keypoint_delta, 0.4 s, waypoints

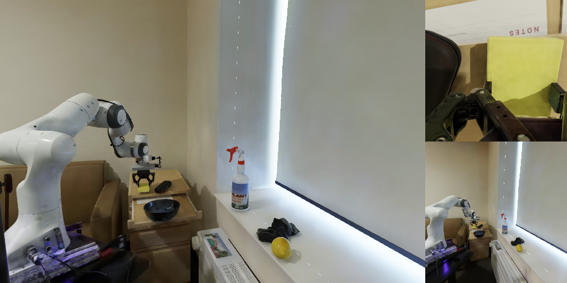R -437 491 1435, 1 100 2, -98 1 -19, 62. Camera 479, 0 13 99, 100 -1 0

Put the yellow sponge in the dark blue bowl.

R498461493461501485538500500
